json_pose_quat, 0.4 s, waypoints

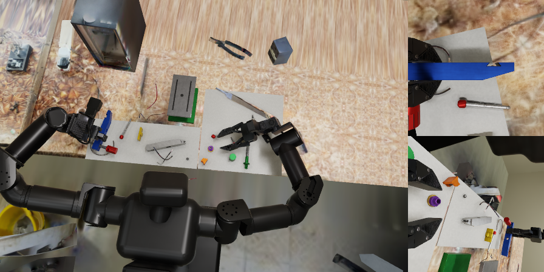R 356 -179 68, -31 84 -44, 93 37 5, 47. L 308 363 68, 8 0 -100, -18 -98 -2, 26. Camera -20 -146 1445, 28 3 -96, 13 -99 0
{"right": {"position": [0.356, -0.179, 0.068], "rotation": [0.423, -0.467, -0.709, -0.315], "gripper": 0.047}, "left": {"position": [0.308, 0.363, 0.068], "rotation": [0.005, -0.995, 0.089, -0.040], "gripper": 0.026}}

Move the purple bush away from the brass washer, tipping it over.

{"right": {"position": [0.357, -0.177, 0.059], "rotation": [0.436, -0.455, -0.717, -0.299]}, "left": {"position": [0.305, 0.364, 0.053], "rotation": [0.005, -0.995, 0.089, -0.039], "gripper": 0.000}}
